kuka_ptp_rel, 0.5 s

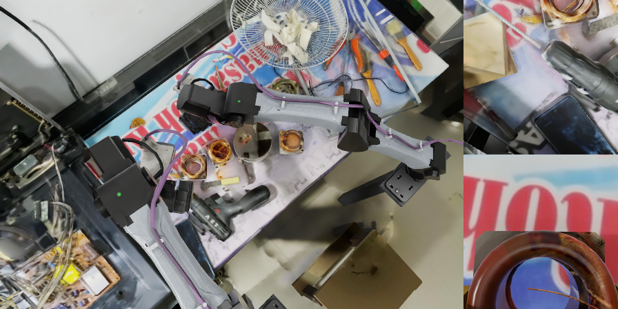R joints 38 152 147 -54 17 28, 520 32 78, 57 6 -82, 9 -100 -1, 65. L joints -7 113 118 -87 8 44, 388 238 204, 12 -16 -98, -78 -62 1, 93. Camera 198 212 958, 18 -18 -97, -68 -73 1

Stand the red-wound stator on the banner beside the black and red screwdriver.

R: PTP_REL {A1 0.01, A2 2.25, A3 -2.36, A4 3.19, A5 0.01, A6 -0.07}
R: GRIP(49.6)
